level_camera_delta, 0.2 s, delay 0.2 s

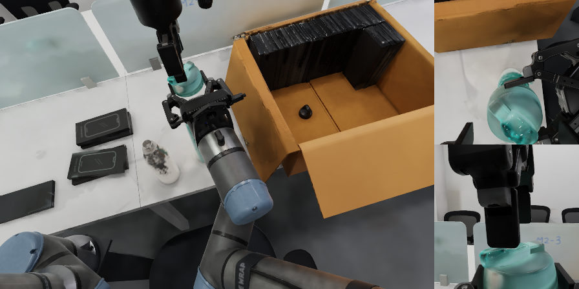R -106 394 378, -40 0 92, 92 0 40, 72. L -109 351 379, 6 100 1, 14 0 -99, 88. Camera 757, -8 88 47, 100 10 0

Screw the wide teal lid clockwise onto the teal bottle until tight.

R500500500500500500461 L502543500500500499500
